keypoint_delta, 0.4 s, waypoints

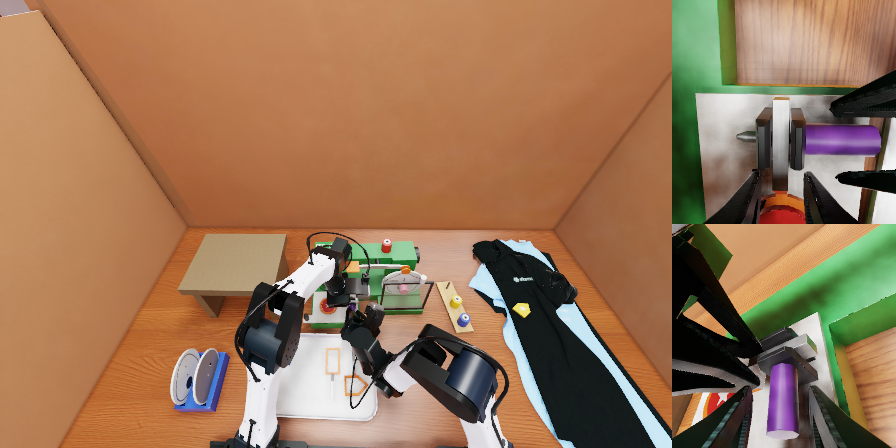R 27 794 392, -22 30 93, 82 58 1, 33. L -2 788 429, 21 98 3, 0 3 -100, 25. Camera 863, -2 71 70, 100 3 0

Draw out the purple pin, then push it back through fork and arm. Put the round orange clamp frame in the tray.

R500501502523517500476483499 L500501501499500523499502473
